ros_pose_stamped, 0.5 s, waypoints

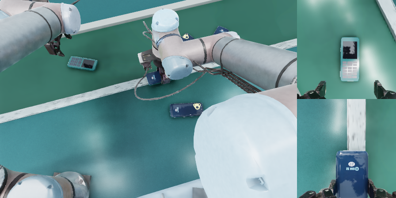R 488 1 37, -1 0 -100, 94 34 -1, 58. L 557 413 109, 0 0 -100, -99 11 0, 86. Camera 77 -2 765, 38 6 -92, 9 -100 -3
right_pose: {position: {x: 0.4879, y: 0.0009, z: 0.0372}, orientation: {x: -0.574, y: -0.819, z: 0.003, w: 0.004}}
right_gripper: {position: 0.0582}
left_pose: {position: {x: 0.5566, y: 0.4129, z: 0.1087}, orientation: {x: 0.666, y: -0.746, z: -0.002, w: 0.001}}
left_gripper: {position: 0.0865}

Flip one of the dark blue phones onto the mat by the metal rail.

right_pose: {position: {x: 0.4981, y: 0.0044, z: 0.0206}, orientation: {x: -0.573, y: -0.820, z: 0.002, w: 0.000}}
right_gripper: {position: 0.0402}
left_pose: {position: {x: 0.5567, y: 0.4122, z: 0.1088}, orientation: {x: 0.667, y: -0.745, z: -0.001, w: 0.000}}
left_gripper: {position: 0.0859}
